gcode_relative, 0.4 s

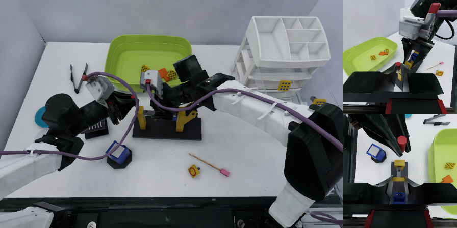R 326 42 135, 4 82 -57, 100 -4 1, 34. L 332 102 196, 60 -80 -2, -80 -60 0, 12. Camera -3 6 704, 49 -3 -87, -1 -100 3

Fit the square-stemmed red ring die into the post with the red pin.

T1 G91 G1 X0.0 Y0.3 Z0.1 A0.0 B0.0 C0.0 S0.0
T2 G91 G1 X0.0 Y0.0 Z0.0 A0.0 B0.0 C0.0 S0.0
